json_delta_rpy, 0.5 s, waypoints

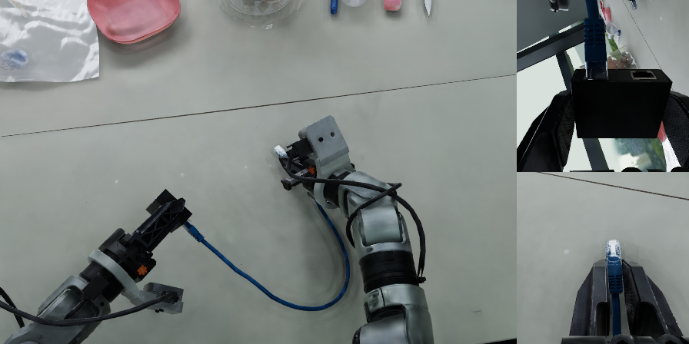R 442 -140 27, 69 50 -53, 49 -86 -17, 10. L 340 21 108, 74 -66 -15, 15 38 -91, 56. Camera 79 -61 758, 43 -4 -90, -8 -100 1

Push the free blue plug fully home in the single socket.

{"right": {"position": {"x": -27.6, "y": 10.8, "z": 38.0}, "rotation": {"roll": 11.3, "pitch": 1.7, "yaw": 5.6}, "grip": 0.00}, "left": {"position": {"x": -3.0, "y": 2.7, "z": 7.5}, "rotation": {"roll": -34.1, "pitch": 21.1, "yaw": -7.1}, "grip": 0.51}}
